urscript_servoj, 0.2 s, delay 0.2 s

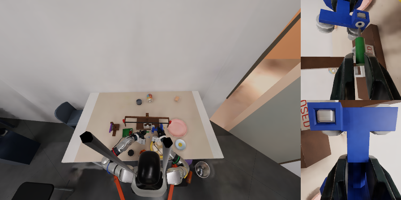R joints -29 -36 35 -32 -46 35 25, 360 -53 147, 91 38 -14, 20 -12 97, 20. L joints -35 64 -30 -28 5 6 -27, 318 48 146, 60 -71 -38, -47 7 -88, 11. Camera -71 -6 1077, 63 2 -78, 3 -100 0
servoj([-0.5120, -0.6267, 0.6182, -0.5535, -0.7969, 0.6152, 0.4291]) # right
rq_move(193) # right
servoj([-0.6057, 1.1257, -0.5211, -0.4946, 0.0897, 0.0983, -0.4752]) # left
rq_move(221) # left

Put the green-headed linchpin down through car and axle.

rq_move(255) # right
servoj([-0.6151, 1.1148, -0.5335, -0.4986, 0.0975, 0.1096, -0.4766]) # left
rq_move(255) # left
